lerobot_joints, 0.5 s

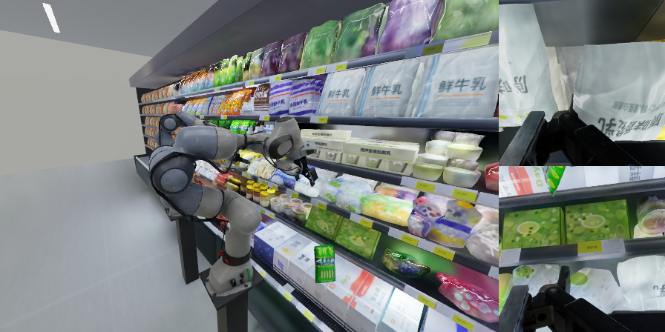R joints -3 -62 -7 -159 -5 126 -5, 351 -428 671, 47 -2 -88, 3 100 -1, 88. L joints -9 -27 3 -153 131 166 -134, 502 289 597, 89 6 -45, -6 100 2, 73. Camera -353 -946 993, 56 78 -27, 81 -58 0
{"right_j1.pos": -2.7, "right_j2.pos": -61.9, "right_j3.pos": -7.4, "right_j4.pos": -158.8, "right_j5.pos": -4.8, "right_j6.pos": 125.7, "right_j7.pos": -4.8, "right_grip.pos": 100, "left_j1.pos": -9.1, "left_j2.pos": -27.2, "left_j3.pos": 2.9, "left_j4.pos": -153.0, "left_j5.pos": 131.5, "left_j6.pos": 166.3, "left_j7.pos": -134.5, "left_grip.pos": 83}

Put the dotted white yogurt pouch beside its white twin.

{"right_j1.pos": -2.7, "right_j2.pos": -61.9, "right_j3.pos": -7.4, "right_j4.pos": -158.8, "right_j5.pos": -4.8, "right_j6.pos": 125.7, "right_j7.pos": -4.8, "right_grip.pos": 100, "left_j1.pos": -12.0, "left_j2.pos": -22.4, "left_j3.pos": 5.6, "left_j4.pos": -151.6, "left_j5.pos": 136.3, "left_j6.pos": 164.6, "left_j7.pos": -140.4, "left_grip.pos": 38}
